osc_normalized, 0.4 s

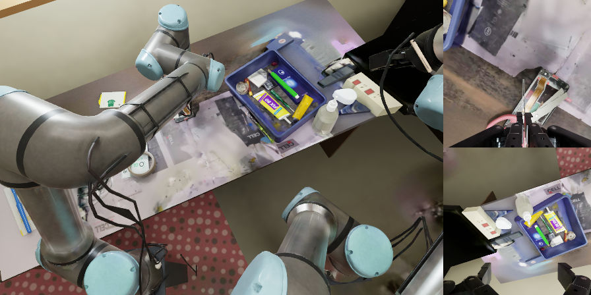R 375 -373 433, 48 -2 -88, 1 100 -2, 87. L 614 129 102, 4 6 -100, -77 64 1, 5. Camera -12 35 957, 39 -2 -92, -10 -100 -2

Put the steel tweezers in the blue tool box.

[0.000, 0.000, 0.000, 0.000, 0.000, 0.000, -0.99, 0.029, -0.024, 0.026, 0.000, 0.000, 0.000, 1.00]
